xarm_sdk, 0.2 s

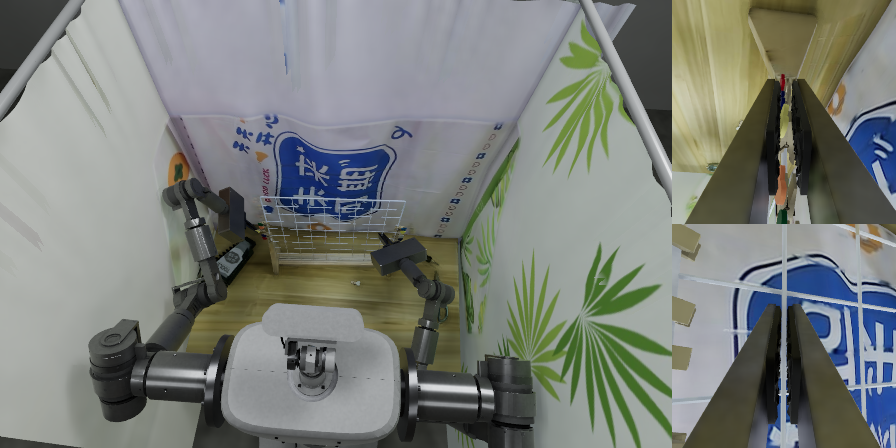R 591 -183 255, 81 37 -46, -42 91 -2, 2. L 570 273 269, 11 -40 -91, 98 19 4, 5. Camera -159 -36 1514, 53 1 -85, 7 -100 2
right.set_servo_cartesian([591.1, -182.7, 254.7, -177.0, 62.3, -152.2])
right.set_gripper_position(20)
left.set_servo_cartesian([569.8, 272.9, 269.1, 177.7, 24.5, 99.9])
left.set_gripper_position(46)

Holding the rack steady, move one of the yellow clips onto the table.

right.set_servo_cartesian([591.0, -184.6, 253.7, -178.0, 62.3, -153.5])
right.set_gripper_position(0)
left.set_servo_cartesian([569.9, 274.3, 270.1, 177.6, 24.4, 99.9])
left.set_gripper_position(0)
